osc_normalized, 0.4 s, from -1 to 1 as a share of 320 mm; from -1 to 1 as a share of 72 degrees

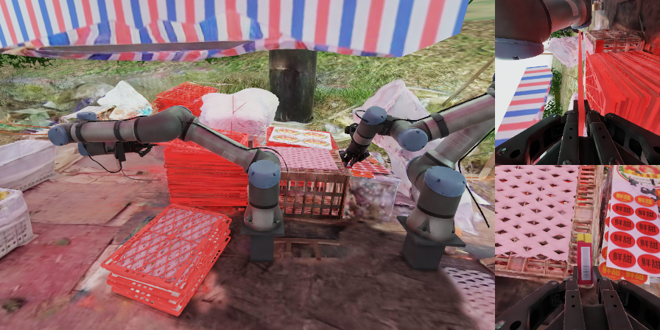R 293 -73 323, 50 7 -86, 13 -99 0, 23. L 267 828 409, 36 -93 0, 9 4 -99, 9. Camera -866 293 791, 92 8 -39, 9 -100 0

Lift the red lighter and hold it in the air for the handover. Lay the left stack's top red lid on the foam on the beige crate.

[-0.007, 0.079, 0.061, -0.024, 0.043, 0.103, 1.00, -0.002, 0.000, 0.001, 0.000, 0.000, 0.000, 1.00]
